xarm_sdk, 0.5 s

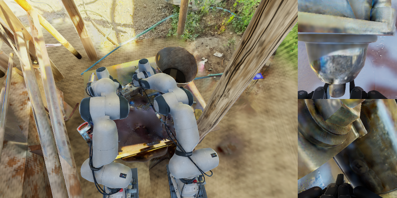R 744 -34 64, 7 -2 -100, 100 -6 8, 0. L 609 254 94, -10 -5 -99, -88 -46 11, 32. Camera -163 3 1209, 56 -4 -83, -10 -99 -3
right.set_servo_cartesian([744.2, -33.5, 63.9, 175.7, 0.7, 86.3])
right.set_gripper_position(1)
left.set_servo_cartesian([609.5, 253.8, 94.5, 173.8, 0.1, -62.2])
left.set_gripper_position(303)

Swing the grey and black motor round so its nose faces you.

right.set_servo_cartesian([784.3, -19.3, 62.6, 175.3, -0.6, 101.4])
right.set_gripper_position(3)
left.set_servo_cartesian([548.7, 201.8, 100.0, 168.1, -1.3, -44.7])
left.set_gripper_position(306)
